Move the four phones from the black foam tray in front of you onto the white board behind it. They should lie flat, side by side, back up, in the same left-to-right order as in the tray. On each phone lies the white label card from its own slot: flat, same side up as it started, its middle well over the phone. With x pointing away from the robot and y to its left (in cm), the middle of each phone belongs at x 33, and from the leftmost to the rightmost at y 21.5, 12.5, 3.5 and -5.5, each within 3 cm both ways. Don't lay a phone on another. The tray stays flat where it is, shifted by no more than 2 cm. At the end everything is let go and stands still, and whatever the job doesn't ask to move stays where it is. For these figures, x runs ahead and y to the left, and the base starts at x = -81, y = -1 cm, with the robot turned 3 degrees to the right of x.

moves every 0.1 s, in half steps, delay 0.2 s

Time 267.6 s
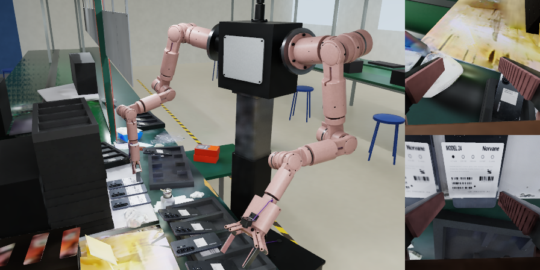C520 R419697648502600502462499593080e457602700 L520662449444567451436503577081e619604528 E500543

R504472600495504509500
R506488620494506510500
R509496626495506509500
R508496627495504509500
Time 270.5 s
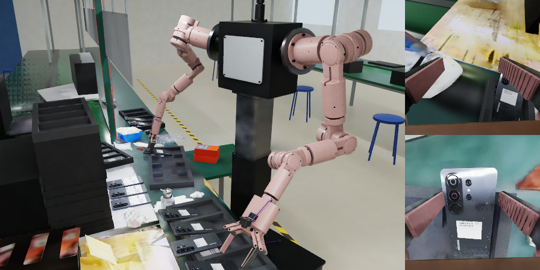C520 R422701737473595483475510596080e493579754 L519662449444567452436503577081e619604527 E500543

R501500493
hold
hold
hold
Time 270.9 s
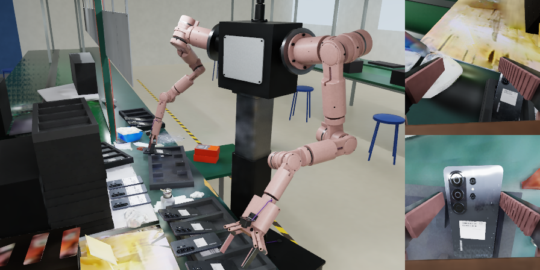C520 R422701736473595483475510596081e494580752 L519662449444567452436503577081e619604527 E500543

R501502498504500501500
R501502498509502502500
R501502496509502502500
R500502494509500502500
R498504499509500502500
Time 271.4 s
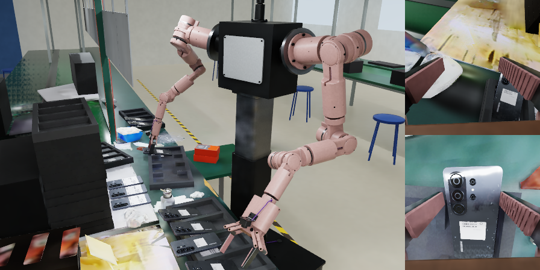C520 R422701736472595488476505597081e495581751 L519662449444567452436503577081e619604527 E500543

R498504499510502503500
R498502499509502502500e513514482
hold
hold
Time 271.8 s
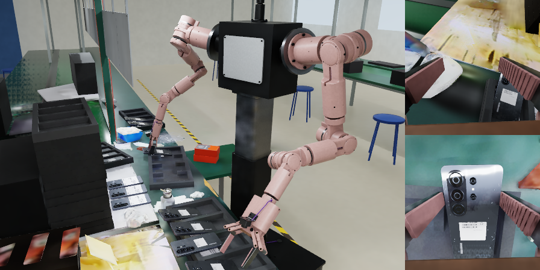C520 R422702735471596494477499597081e497582749 L519662449444567452436503577081e619604527 E500543

hold
hold
hold
hold
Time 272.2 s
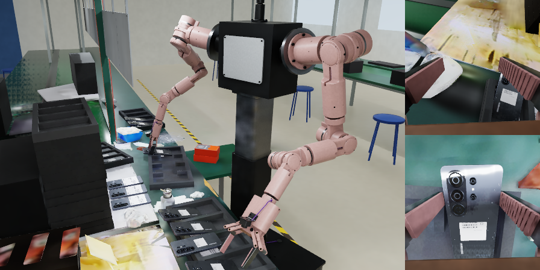C520 R422702735471595495478499597081e498583749 L519662449444567452436503577081e619604527 E500543

hold
R500500500500500500484
R500500500499500502484
R500500500500500500487
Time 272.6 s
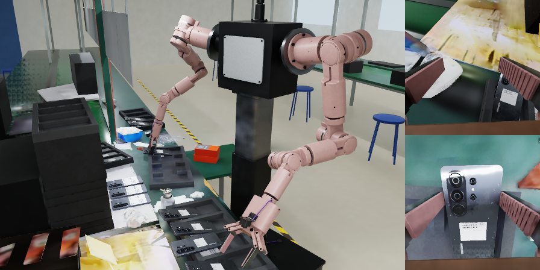C520 R422702735471595495477498597079e498583749 L519662449444567452436503577081e619604527 E500543

R500500500498500499487
R498500499500500500487
R502500501
hold
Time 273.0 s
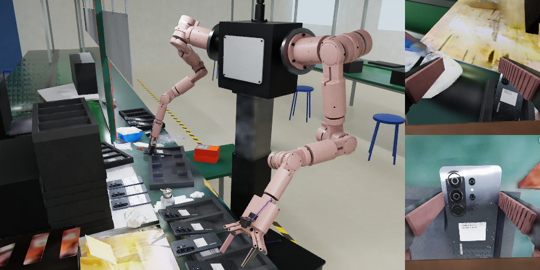C520 R422702735471595494478499597079e498583749 L519662449444567452436503577081e619604527 E500543

R500494503500504500490
R499490507500508500490
R499472504
R500454503
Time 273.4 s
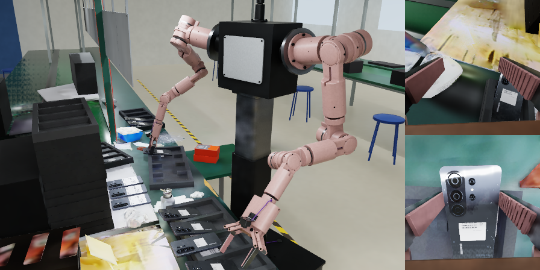C520 R422701735471595495480499598079e499582749 L519662449444567452436503577081e619604527 E500543

R498432499
R495414496
R478436458501496498490
R467468425502494494490e465544473
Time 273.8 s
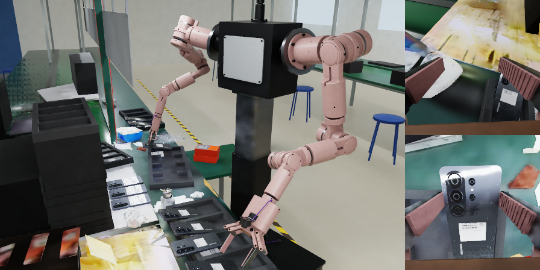C520 R422687734471596495481500598079e500581750 L519662449444567452436503577081e619604527 E500543

R448486397501492493490e437566457
R445500391501494493490
R445502388502494494490
R443502384502492494490
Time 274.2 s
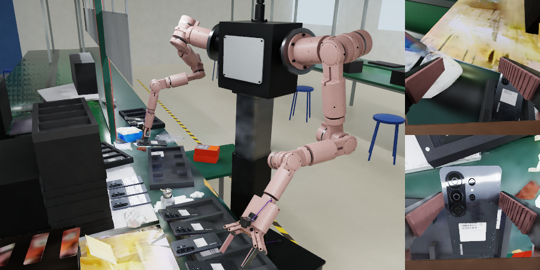C520 R414683716477597496477499597079e490588745 L519662449444567452436503577081e619604527 E500543

R443502384501492493490
R447502390502494491490
R443500384501494493490
R445502385501494493490
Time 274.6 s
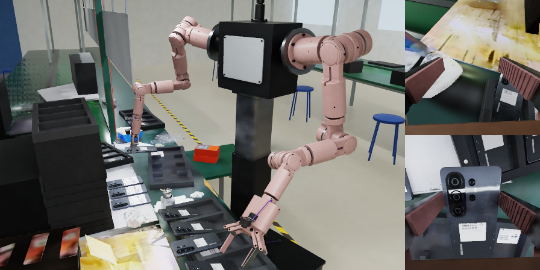C520 R403684692484599497472499596079e470597730 L519662449444567452436503577081e619604527 E500543

R445504385502492491490
R444504387502492491490
R457538427501496496490
R467570459
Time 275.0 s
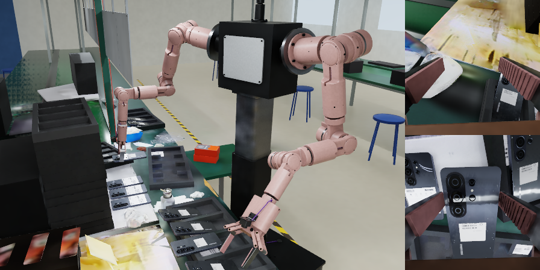C520 R391686668491600498467499594079e453600711 L519662449444567452436503577081e619604527 E500543

R485574484
R496564502
R497548503
R503538503
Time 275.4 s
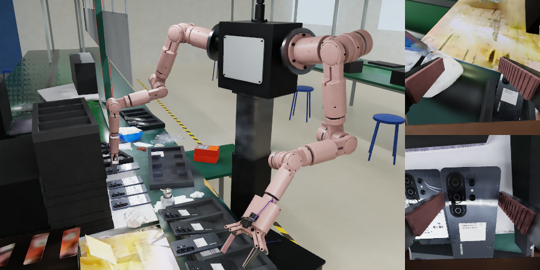C520 R386700662491600497466500594079e446599699 L520662449444567451436503577081e619604528 E500543

R501518498
hold
hold
hold
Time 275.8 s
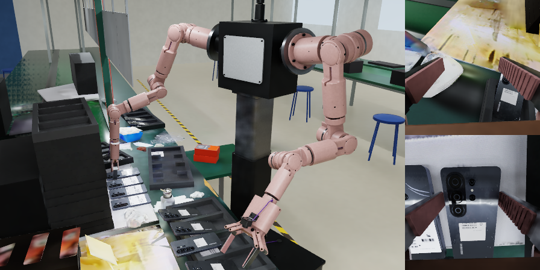C520 R386705662491600497466500594079e445599697 L520662449444567451436503577081e619604528 E500543

hold
R499500502500500500514
R499498502
R500476500
R500454500
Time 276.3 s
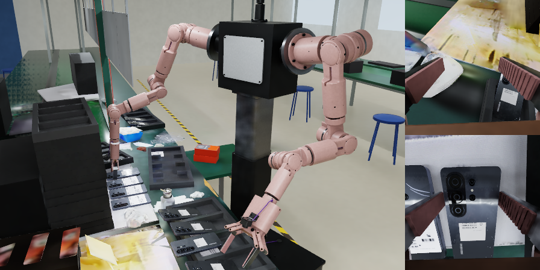C520 R387705662491600497466500594080e446599698 L520662449444567451436503577081e619604528 E500543

R506426505
R515406510
R554440532
R594484559
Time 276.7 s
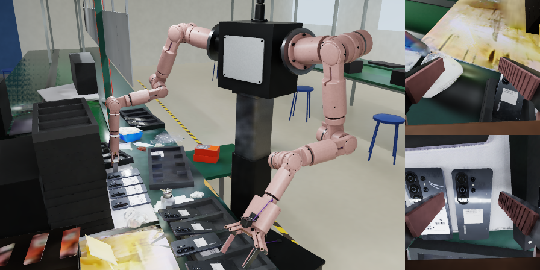C520 R389690663491600497466500594080e450600705 L520662449444567451436503577081e619604528 E500543

R612500569
R609504566
R606506579503500497500
R599508587
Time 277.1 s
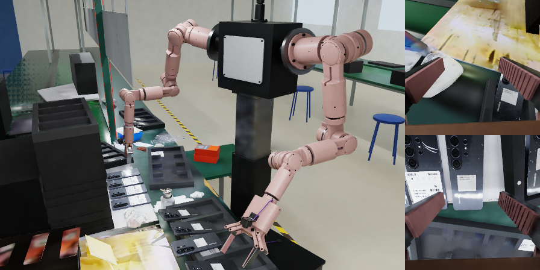C520 R410687675491600497466500594080e465601720 L520662449444567451436503577081e619604528 E500543

R586510597501508493500
R580512607500512487500
R568512608500510487500e547454571
R568514615502512488500e545450567
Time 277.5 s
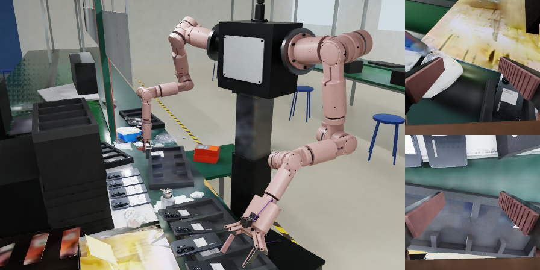C520 R429689695496600497470501595080e481595736 L520662449444567451436503577081e619604528 E500543

R566514617502512488500
R568514615502512488500
R556516598501510490500
R544518574501508490500
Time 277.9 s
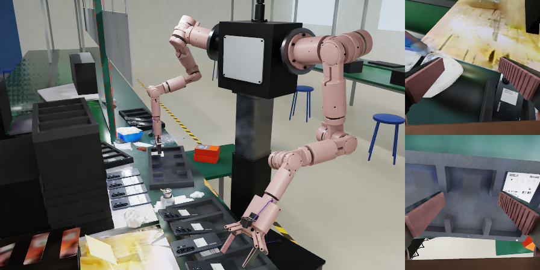C520 R443692718504600497479503598080e491586747 L520662449444567451436503577081e619604528 E500543

R530534549502506494500
R512548523
R505548504
R500544497
